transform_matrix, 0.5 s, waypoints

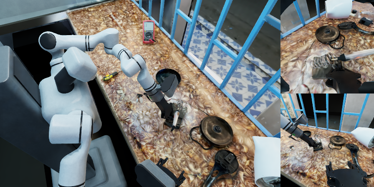R 238 -418 138, 74 30 -60, 39 -92 2, 62. L 386 -209 30, 36 -45 -82, -78 -63 0, 8. Camera 72 -502 754, 27 54 -80, 90 -44 0
right matrix: 0.542 0.394 0.743 0.238 0.251 -0.919 0.304 -0.418 0.802 0.021 -0.596 0.138; gripper: 0.062
left matrix: 0.512 -0.779 0.362 0.386 -0.639 -0.627 -0.446 -0.209 0.575 -0.003 -0.818 0.030; gripper: 0.008

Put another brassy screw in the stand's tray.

left matrix: 0.410 -0.870 0.274 0.369 -0.770 -0.491 -0.406 -0.169 0.488 -0.044 -0.872 0.054; gripper: 0.013
